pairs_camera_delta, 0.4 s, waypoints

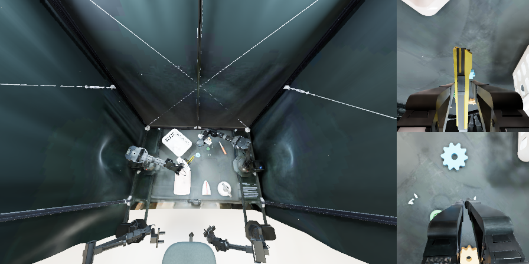R 37 140 1227, -28 70 65, -77 -58 29, 1. L -87 284 1145, 40 1 92, -70 -64 31, 20. Camera 1259, 2 -45 -89

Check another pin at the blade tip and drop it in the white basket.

R: position x=-22 y=+38 z=-78 rotation rx=-0.2 ry=+12.8 rz=+26.8 grip=-1 | L: position x=+0 y=+0 z=+0 rotation rx=-0.1 ry=+0.0 rz=+0.0 grip=-20
